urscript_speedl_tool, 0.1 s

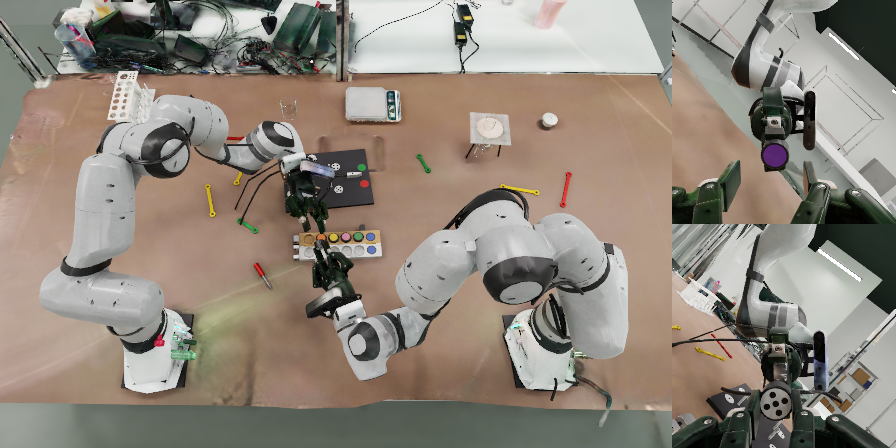R -42 1121 495, -38 -10 92, 67 -71 20, 29. L -62 1120 554, 29 1 -96, -67 -71 -21, 56. Camera 1286, 0 89 45, 100 0 0

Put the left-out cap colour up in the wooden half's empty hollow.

speedl(in_tool([0.006, 0.000, -0.004, 0.00, 0.00, 0.00]), a=5) # right
rq_move(255) # right
speedl(in_tool([0.001, 0.004, 0.000, 0.00, 0.00, 0.00]), a=5) # left
rq_move(91) # left
